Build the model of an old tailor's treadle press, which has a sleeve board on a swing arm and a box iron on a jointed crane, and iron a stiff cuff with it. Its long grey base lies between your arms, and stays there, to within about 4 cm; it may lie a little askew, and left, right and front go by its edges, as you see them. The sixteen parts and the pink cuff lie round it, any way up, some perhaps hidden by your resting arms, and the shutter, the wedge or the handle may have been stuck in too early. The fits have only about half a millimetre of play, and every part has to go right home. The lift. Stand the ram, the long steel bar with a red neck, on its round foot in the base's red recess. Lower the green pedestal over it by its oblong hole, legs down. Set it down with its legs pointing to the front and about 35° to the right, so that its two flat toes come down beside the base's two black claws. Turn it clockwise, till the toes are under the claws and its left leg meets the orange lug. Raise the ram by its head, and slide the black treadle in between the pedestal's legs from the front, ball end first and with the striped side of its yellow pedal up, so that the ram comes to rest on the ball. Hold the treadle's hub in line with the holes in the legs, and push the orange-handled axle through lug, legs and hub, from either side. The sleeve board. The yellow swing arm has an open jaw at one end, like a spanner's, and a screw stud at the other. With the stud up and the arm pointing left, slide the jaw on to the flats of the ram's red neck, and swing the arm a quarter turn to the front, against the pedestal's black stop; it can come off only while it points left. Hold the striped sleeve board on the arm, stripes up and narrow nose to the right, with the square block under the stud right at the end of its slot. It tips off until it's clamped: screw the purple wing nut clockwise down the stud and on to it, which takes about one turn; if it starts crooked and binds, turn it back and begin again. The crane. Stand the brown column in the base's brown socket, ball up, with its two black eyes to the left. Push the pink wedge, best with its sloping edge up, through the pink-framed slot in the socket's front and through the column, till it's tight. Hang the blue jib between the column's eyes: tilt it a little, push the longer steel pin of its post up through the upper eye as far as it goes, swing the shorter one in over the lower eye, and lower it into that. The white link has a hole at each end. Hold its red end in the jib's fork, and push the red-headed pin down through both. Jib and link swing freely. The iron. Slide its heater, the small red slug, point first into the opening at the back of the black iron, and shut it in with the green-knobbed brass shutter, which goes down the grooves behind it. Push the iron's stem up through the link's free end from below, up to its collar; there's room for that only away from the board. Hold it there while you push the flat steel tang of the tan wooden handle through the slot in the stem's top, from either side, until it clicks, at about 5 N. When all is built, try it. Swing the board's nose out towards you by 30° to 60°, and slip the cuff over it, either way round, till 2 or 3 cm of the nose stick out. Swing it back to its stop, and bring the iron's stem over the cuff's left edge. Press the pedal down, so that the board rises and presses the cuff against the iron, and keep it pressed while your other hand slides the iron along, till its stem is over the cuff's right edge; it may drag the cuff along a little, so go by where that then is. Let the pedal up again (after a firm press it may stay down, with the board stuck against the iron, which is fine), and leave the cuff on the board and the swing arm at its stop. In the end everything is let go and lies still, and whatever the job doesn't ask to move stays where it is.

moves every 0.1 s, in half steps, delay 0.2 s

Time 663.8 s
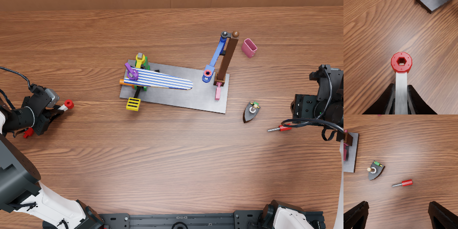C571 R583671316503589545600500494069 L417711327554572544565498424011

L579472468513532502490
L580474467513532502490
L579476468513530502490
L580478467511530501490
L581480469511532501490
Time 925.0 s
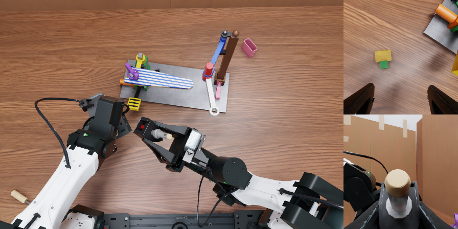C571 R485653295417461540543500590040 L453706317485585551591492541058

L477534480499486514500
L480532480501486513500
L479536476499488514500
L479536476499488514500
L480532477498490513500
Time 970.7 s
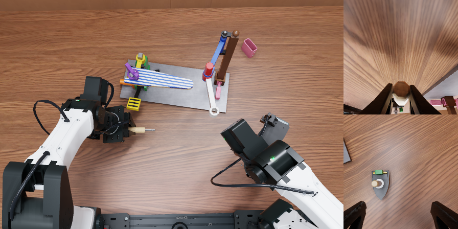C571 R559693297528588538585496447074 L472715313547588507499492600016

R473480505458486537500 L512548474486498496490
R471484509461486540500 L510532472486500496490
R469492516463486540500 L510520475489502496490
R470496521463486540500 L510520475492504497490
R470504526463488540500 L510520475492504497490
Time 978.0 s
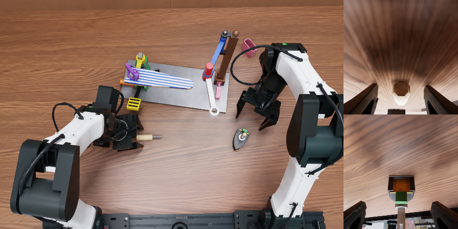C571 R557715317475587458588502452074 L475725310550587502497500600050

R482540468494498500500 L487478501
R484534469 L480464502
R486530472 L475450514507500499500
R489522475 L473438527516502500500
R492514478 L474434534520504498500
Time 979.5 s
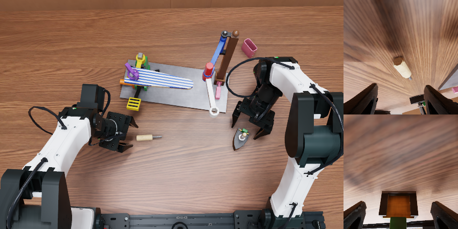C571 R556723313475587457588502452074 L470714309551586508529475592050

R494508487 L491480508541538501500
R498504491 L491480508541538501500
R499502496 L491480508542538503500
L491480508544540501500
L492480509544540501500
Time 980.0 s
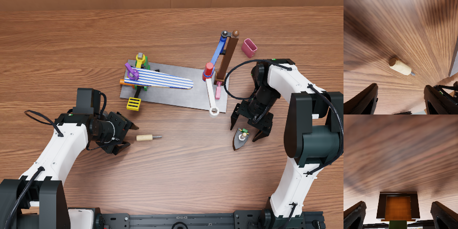C571 R555723312476586456588501453074 L469713309553583514549456575050

L492480509544540501500
L494480508544540501500
L492480509544540501500
L494480508544540501500
L494482508545540503500
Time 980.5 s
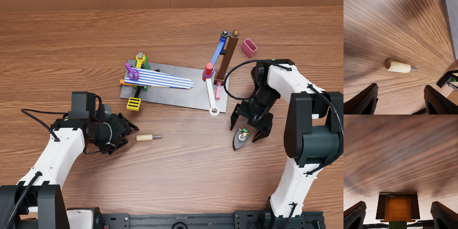C571 R555724311476586455588500453074 L469712309558580518564442550050

L494482508545540503500
L492482507545540503500
L492482509545540500500
L494484508545540500500
L494486508545540500500
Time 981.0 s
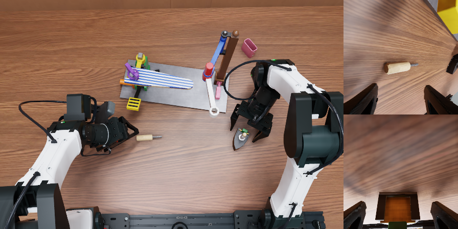C571 R555724311476586455588500453074 L468712309563575521574434516050

L494490505544540501500
L494494505543540500500
L495496504541540501500
L495496504543540500500
L495494507544540501500
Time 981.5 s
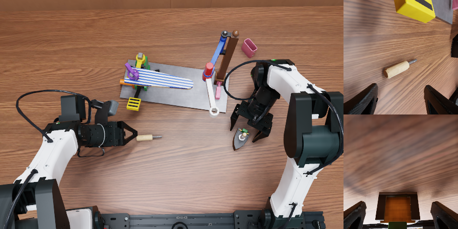C571 R555724311476586455588500453074 L468711310568570521573434482050

L495494507544540501500
L495494507544540501500
L494492508543540500500
L492490509544540499500
L492488515547540499500
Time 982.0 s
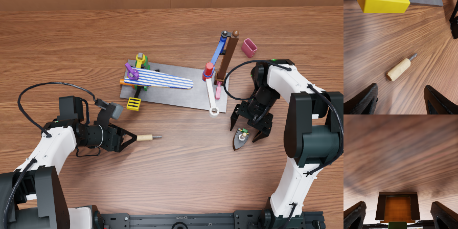C571 R555724311476586455588500453074 L468713308573566518565442452050

L492484521551540501500
L493484522551540501500
L492486521550538499500
L492488521548538500500
L492490521548538500500
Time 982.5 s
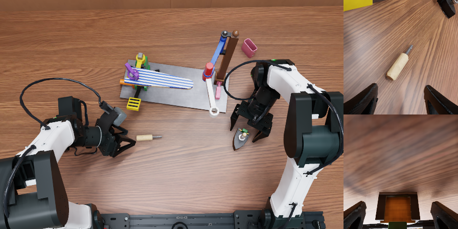C571 R555724311476586455588500453074 L468714308577563514551453428050

L490490522550538499500
L489492521550538499500
L489492521550538499500
L490492522550538499500
L490494522547536499500
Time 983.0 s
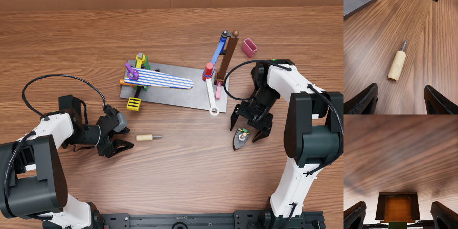C571 R555724311476586455588500453074 L468716307580560507528473408050

L489494521545534500500
L490494519538526498500
L490494519531520499500
L490492519526514499500
L490492519520510498500
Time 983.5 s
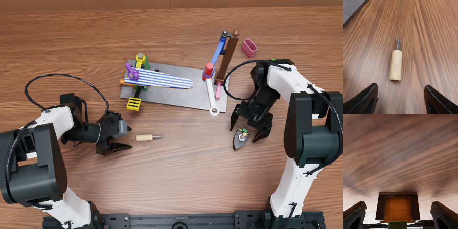C571 R555724311476586455588500453074 L468717307581558502508492401050

L490490519516506500500
L489490518511502498500
L490490516509500498500
L489490518507498499500
L492488518504498499500
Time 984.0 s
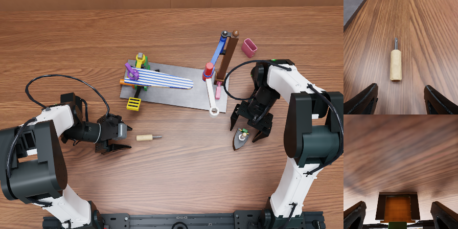C571 R555724311476586455588500453074 L468718307581558501502499400050

L492488518504496499500
L490488519504496499500
L492490518504496499500
L492490518504496499500
L492490518504496499500
L492490518504496499500
L492490518504496499500
L492490515
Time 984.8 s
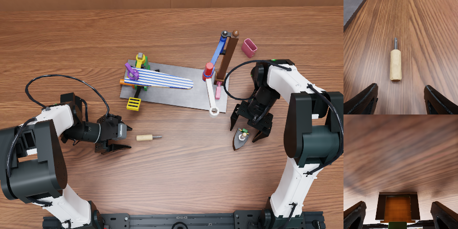C571 R555724311476586455588500453074 L467718308581558501502499400050

L495492510
L498494504
L500496503
L500496503
L500496503
L500496503
L498496501
hold
R500500500500500500460
R500500500500500500460
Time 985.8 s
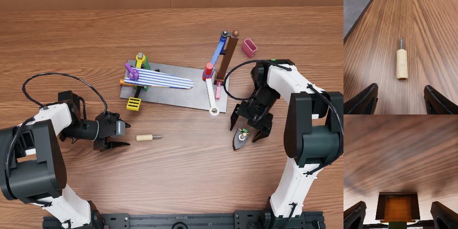C571 R555724311476586455588500453074 L466717309582558503503501400050

R500500500500500500460
R500500500500500500461
R500500500500500500461
R500500500500500500461
hold
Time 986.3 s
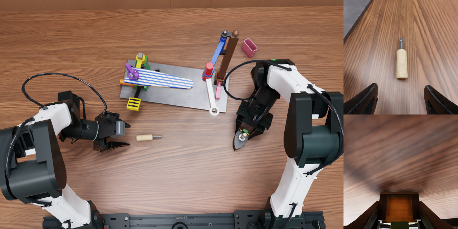C571 R555724311476586456588500453040 L466716309582558503503500400050

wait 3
L514510501
L527520500500498500500
L537526497
L544528480490498498500
L538524480489496496500
L533520479489496496500
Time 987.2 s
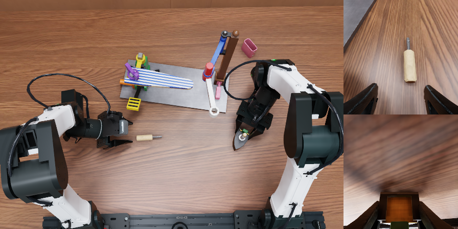C571 R555724311476586456588500453040 L470719312581558507504505400050

L528516481489498496500
L527516479490500498500
L524516482493500498500
L523518480492500499500
L524518482492500499500
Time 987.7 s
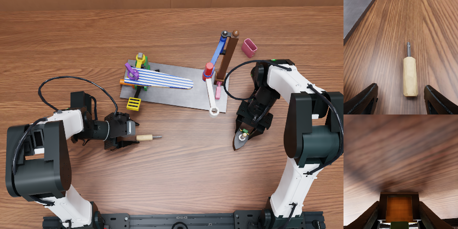C571 R555724311476586456588500453040 L473721312581557507506504400050

L523518480492502499500
L518516479490502498500
L513514478492502499500
L511516479492502499500
L511516479493502498500
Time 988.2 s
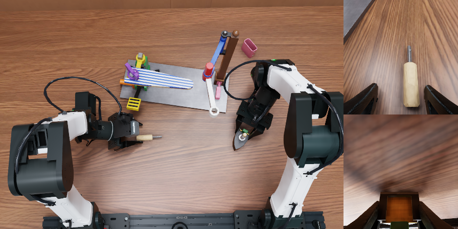C571 R555724311476586456588500453040 L475722312582557508507504400050

L510516478494502500500
L510514478493502498500
L510514478492502499500
L510514481494502500500
L510514481494502500500
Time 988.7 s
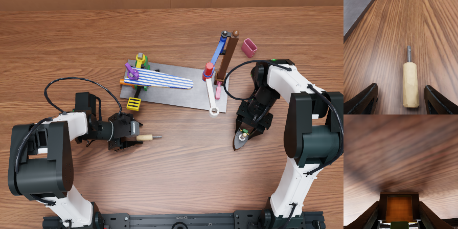C571 R555724311476586456588500453040 L476722312582557508507503400050

L510514481494502500500
L510514478493502501500
L510514478493502501500
L508512479494504500500
L510512481494504500500
L510512481494504500500
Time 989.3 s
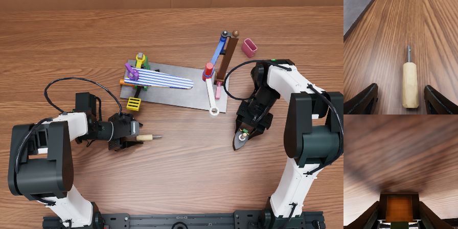C571 R555724311476586456588500453040 L476722312582557508508503400050

L508512482
L508512482
L510512484
L510512484
L510512484
L510512484
L508512482
L507510483
L504508486
L504508489
L503506492
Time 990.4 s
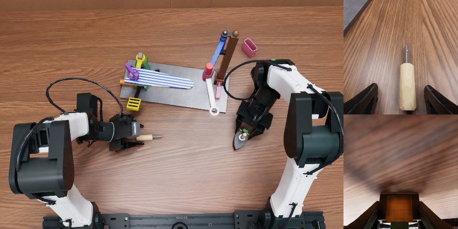C571 R555724311476586456588500453040 L476723311582557506507502400050

L502502493500500500500
L502504493
L505506488497502500500
L504504489
L503504492
L503504492
L503504492
L503504492
L503504492
L503504492
L503504492
L503504492
L503504492
L503504492
L503504495
L500502497
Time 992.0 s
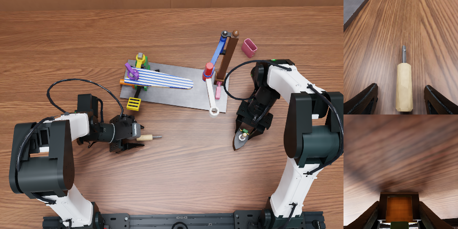C571 R555724311476586456588500453040 L477724310582557505506501400051

L500502497500500500460
L499502498500500500460
L499502498500500500470
L500502500500500500484
L500500500500500500484
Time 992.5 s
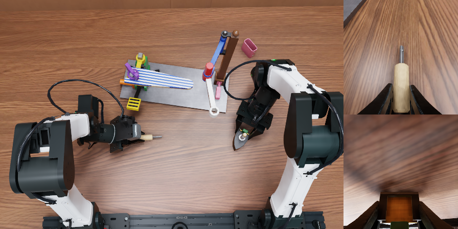C571 R555724311476586456588500453040 L477724310582557505506500400016

L500500500500500500484
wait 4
R500480500 L500480500
R499458498 L500460497
R496440501500502500490 L503438503
R491432511506504500490 L508422515513500502490
R480436520508518501490 L517410520527496503490
